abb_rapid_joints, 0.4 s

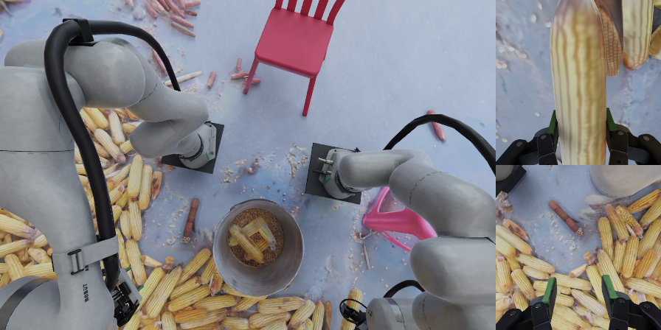R joints 49 -11 -46 -117 -2 95 -132, 452 -314 460, -24 9 -97, 65 75 -9, 58. L joints 15 29 -1 -131 3 158 23, 501 453 102, -2 0 -100, -15 -99 0, 54. Camera 212 -40 1145, -20 -4 -98, -21 98 0
T_ROB_R: MoveAbsJ [49.1,-11.3,-46.5,-116.7,-2.1,95.2,-131.7], vmax, fine, tool0;
T_ROB_R: g_MoveTo 57.8;
T_ROB_L: MoveAbsJ [15.4,28.6,-1.2,-130.9,2.6,158.4,22.5], vmax, fine, tool0;
T_ROB_L: g_MoveTo 53.6;

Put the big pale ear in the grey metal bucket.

T_ROB_R: g_MoveTo 58.3;
T_ROB_L: MoveAbsJ [15.5,28.7,-1.5,-130.3,2.1,158.3,22.4], vmax, fine, tool0;
T_ROB_L: g_MoveTo 13.3;
